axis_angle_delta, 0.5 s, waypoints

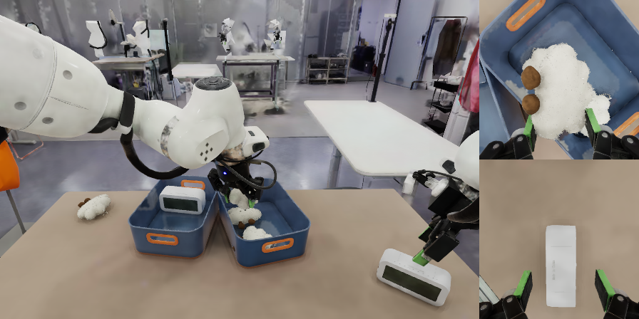R 397 -411 111, 20 28 -94, 80 -60 0, 75. L 563 -24 131, 31 -14 -94, -40 -92 1, 56. Camera -83 -17 554, 91 -1 -42, -1 -100 0

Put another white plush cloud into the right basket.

right position: 0.1 0.1 0.1; rotation: -0.78 -0.55 -0.31 0.2; gripper: 7.4
left position: 1.9 -8.2 -7.4; rotation: 0.07 0.00 1.00 9.1; gripper: 1.6
